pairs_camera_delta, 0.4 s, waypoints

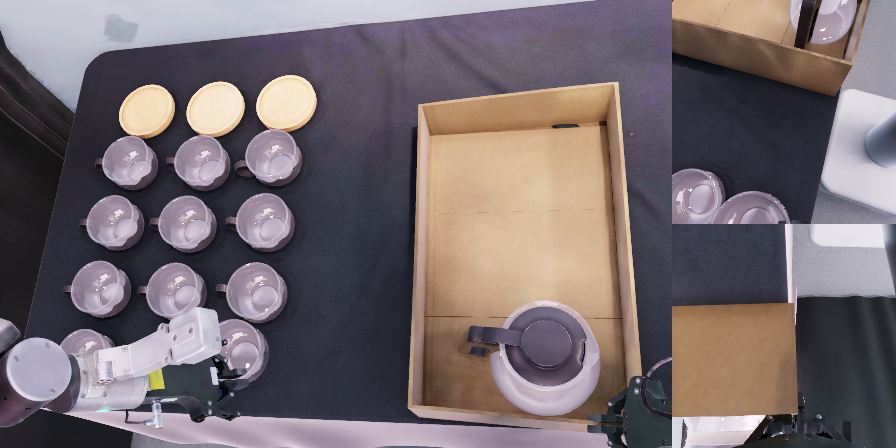R 275 208 722, -51 24 83, -12 93 -35, 3. L -118 184 825, 68 15 72, 24 88 -41, 5. Camera 875, -25 -36 -90

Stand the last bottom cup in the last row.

R: rotation rx=+0.0 ry=+0.0 rz=+0.1 grip=-3 | L: position x=+7 y=+27 z=+43 rotation rx=-0.8 ry=+0.0 rz=+0.3 grip=-5
